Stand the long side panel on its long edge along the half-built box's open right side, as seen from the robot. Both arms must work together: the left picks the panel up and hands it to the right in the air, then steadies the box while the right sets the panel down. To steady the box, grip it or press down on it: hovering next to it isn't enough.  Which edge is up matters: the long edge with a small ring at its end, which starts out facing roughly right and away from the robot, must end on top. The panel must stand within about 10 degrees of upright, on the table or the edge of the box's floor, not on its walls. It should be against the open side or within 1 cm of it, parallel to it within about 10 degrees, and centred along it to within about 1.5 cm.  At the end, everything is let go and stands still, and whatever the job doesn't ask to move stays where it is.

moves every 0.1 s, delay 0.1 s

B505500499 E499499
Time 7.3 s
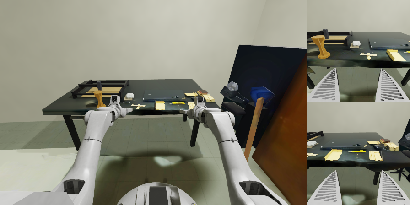C527 R568614443499544590600500501119e557591287 L448612445498542591600500502118e440591287 E500527

B510500497
B515500495
B519500494
B521500494
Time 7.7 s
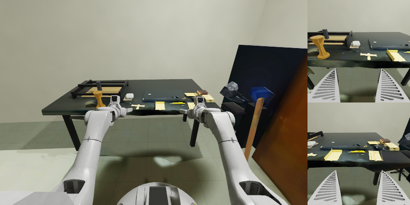C527 R568614444499544590600500501119e557591288 L448612446499542591600500501118e440591288 E500527

B522500493
B522500493
B522500493
B522500493
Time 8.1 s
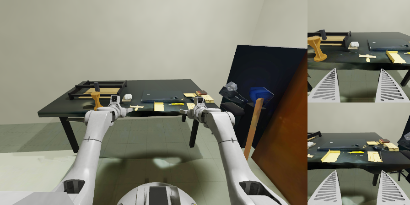C527 R568615444499544590600500500119e557592288 L448613447499542591600500501118e440591289 E500527

B522499493
B522499494
B522499494
B522499493
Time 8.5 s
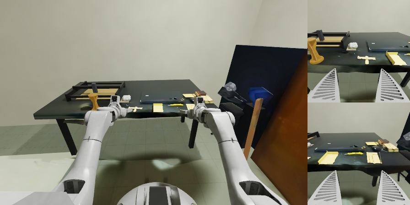C528 R566618442499544590600500501119e556595286 L446616444498542591600500502118e439594286 E500527

B522499493
B522499493
B522498493
B522498493
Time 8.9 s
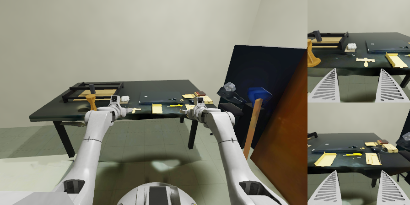C528 R565619441500544590600500500119e553595285 L445616445499542591600501500118e436594286 E500527

B522498493
B522498494
B522498494
B522498493
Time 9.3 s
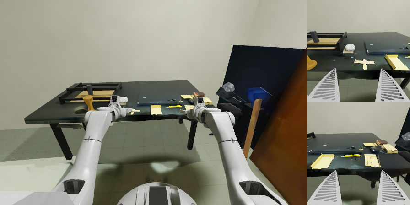C527 R563616442499544590600500500119e552592286 L444613445499542591600500501118e435592287 E500527

B522498493
B522498493
B523498493
B523498493
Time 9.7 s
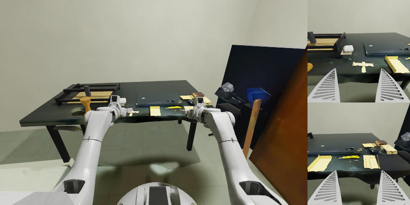C527 R563617441499544590600500501119e551594285 L443614445499542591600500501118e434593286 E500527

B523498493
B523498493
B522498494
B522498494
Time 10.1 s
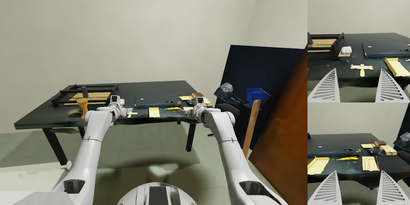C528 R565617442499544590600500501119e554594286 L446615445499542591600500501118e437593286 E500527

B522498493
B522498493
B522498493
B522498493
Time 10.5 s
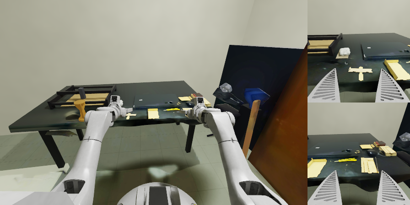C527 R562617441500544590600500500119e550594285 L442615445499542591600500500118e433593287 E500527

B522498493
B522498493
B522498494
B522498494
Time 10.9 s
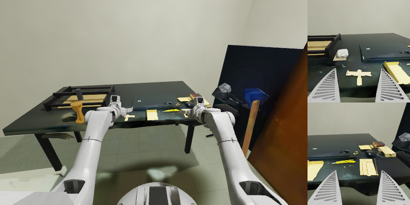C527 R565613443499544590600500501119e555590287 L446611445499542591600500501118e438589287 E500527

B522498493
B523498493
B523498493
B523498493
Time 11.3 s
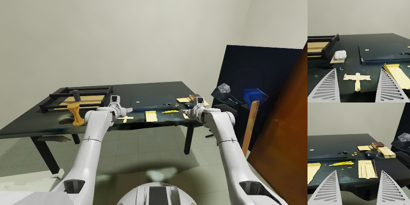C528 R564619441500544590600500500119e552596285 L444617445499542591600500501118e435595286 E500527

B523498494
B522498493
B522498493
B522498493
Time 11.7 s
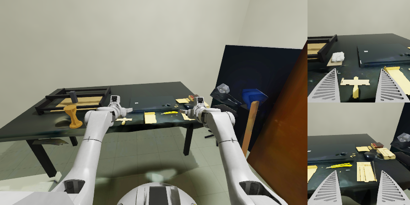C527 R561611441499544590600500501119e550588285 L441609444499542591600500501118e433587286 E500527

B522498493
B522498494
B522498494
B522498493
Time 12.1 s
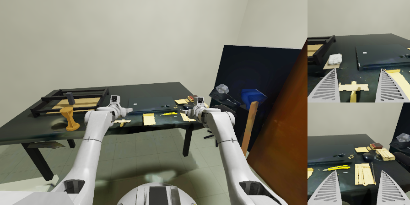C527 R565617439500544590600500500119e553594283 L445615443499542591600500500118e436593285 E500527

B522498493
B523498493
B523498493
B523498494
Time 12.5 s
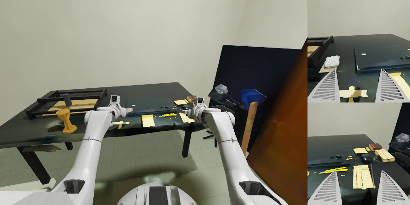C527 R566618441499544590600500501119e556594285 L446615444498542591600500502118e439593285 E500527

B523498494
B522498493
B522498493
B522498493
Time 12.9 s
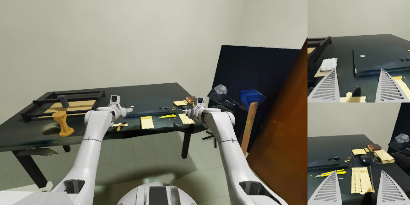C527 R565618441499544590600500501119e554595285 L445615444499542591600500501118e437594286 E500527

B522498493
B522498493
B523498493
B523498493
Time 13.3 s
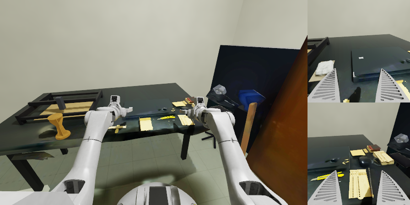C527 R566615442498544590600500502119e557592286 L447613444498542591600500502118e440591286 E500527

B523498494
B523498494
B522498493
B522498493
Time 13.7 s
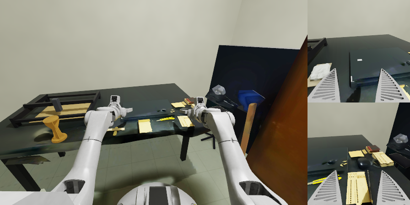C527 R562614442499544590600500501119e552591286 L443611444498542591600501501118e435590286 E500527

B522498493
B522498493
B522498494
B522498493
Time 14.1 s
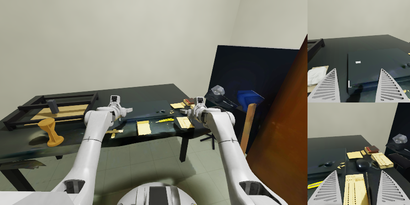C527 R562620441500544590600500500119e550597285 L442618445500542591600500500118e433596286 E500527

B522498493
B523498493
B523499493
B523499494
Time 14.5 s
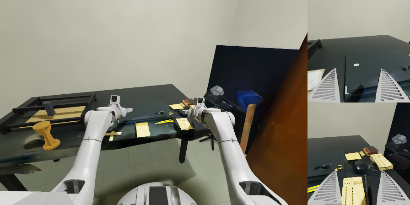C527 R564616442499544590600500501119e552592286 L444613445499542591600500501118e435592286 E500527

B523499493
B522498493
B522498493
B522498493
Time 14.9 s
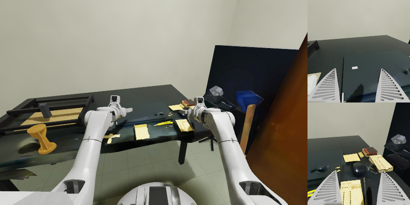C528 R562614442500544590600500500119e551590286 L443611445499542591600500501118e434590287 E500527

B523498494
B523498494
B523498493
B523498493
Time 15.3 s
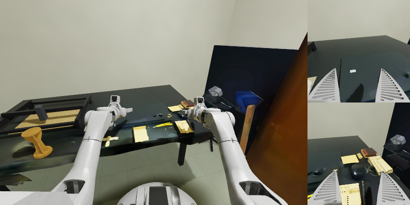C527 R563615442500544590600500500119e551592286 L444612446499542591600500500118e434591287 E500527

B522498493
B522498493
B522499493
B522499493
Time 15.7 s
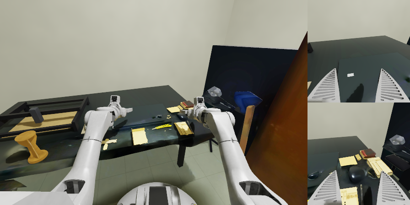C527 R564617442499544590600500501119e554593286 L444614444499542591600500501118e437592286 E500527

B523499493
B518499495
B513498497
B508498499
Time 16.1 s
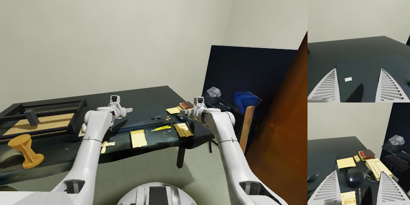C528 R562621441499544590600500501119e552598284 L443619443499542591600500501118e435597284 E500527

B505498500
hold
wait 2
R494499496499498501500 L498501496498503501500
R488498493498497502500 L496502492497505503500
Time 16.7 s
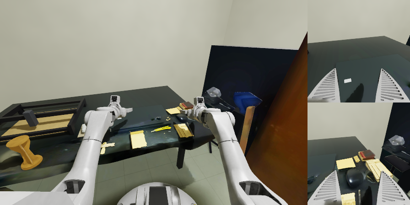C528 R562621439498545590600501502119e552598284 L442619442500543590600501500118e433596284 E500527

R479497488497495503491 L492503485494509506495
R472497484496493503491 L491506481492512507495
R467497481495491504489 L485507478491513508492
R467498479494491504494 L484506477490514509495
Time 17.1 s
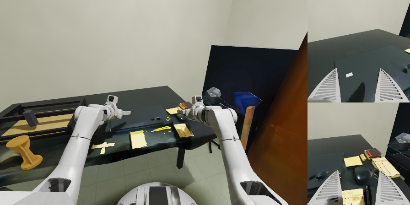C528 R552620434488549586599506510107e553598284 L440622435509552585598508484111e422593284 E500527

R480499487496494503500 L487503485494508506500
R479496488497494503493 L485502486494508506495
R472496483496492504492 L490506480491512507495
R480496488497494503500 L487502486494508506500
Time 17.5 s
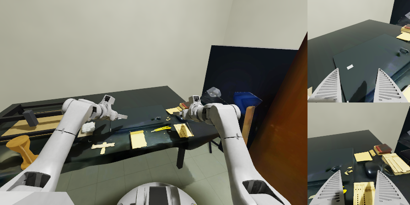C528 R542619427477553581597511520095e553598285 L438624428517562576593514467103e409584285 E500527

R479496488496495502493 L485502486494508506495
R471496483495493503493 L489507480492512507495
R477495488497494503500 L486503486494508506500
R479496488497494503494 L485501487494508506494
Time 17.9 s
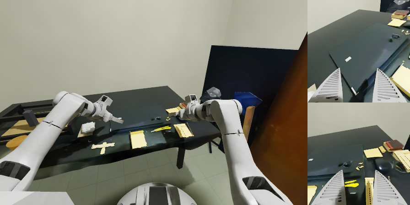C528 R534618422470557577595516526087e555597286 L433626421521570568587518455097e399574286 E500527

R472496483496492504493 L489504481492513507494
R482497488497495502500 L487500488495508505500
R487498487496495501493e535495509 L485499489495508506496
R479499483495493502493 L489504481492512507496
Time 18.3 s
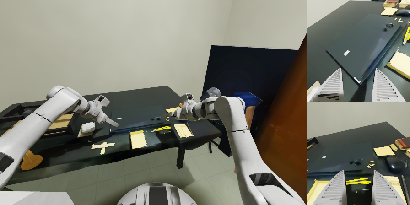C528 R523617416459558570591523534077e562596288 L431629414524579557578519441089e393564287 E500527

R490499491497496500500 L486498489495508505500
R486498491497495501493e515493508 L485497490495508506494
R475497484495493503493e516492510 L488504482492513507494
R486497491497496502500 L488498490496509505500
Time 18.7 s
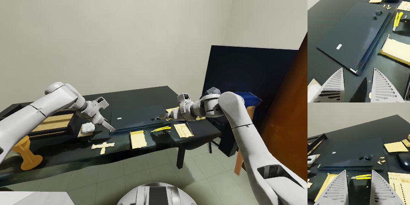C528 R514616410450561562587529541065e569594292 L428632406526586543566517427080e390554289 E500527

R486497492497496502493 L486495492496508506495
R474497484496493503493 L488503482492512507495
R481498488497494502500 L489498490495508505500e497476506
R483498489497495502494e511492508 L488496491496508505495e497475506
